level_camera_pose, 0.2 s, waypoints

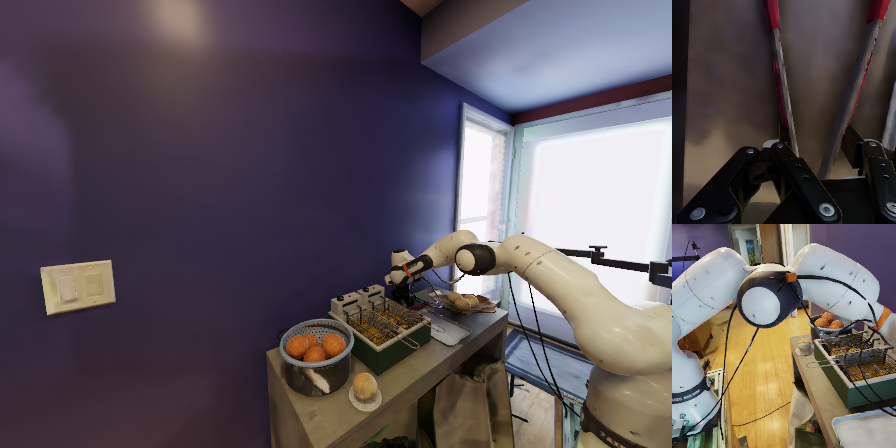R 373 620 1158, 14 98 11, 65 -1 -76, 48. Camera 637, 0 12 99, 100 1 0
R593655539514598511565499424048

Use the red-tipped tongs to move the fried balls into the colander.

R593655539514598511565500424078
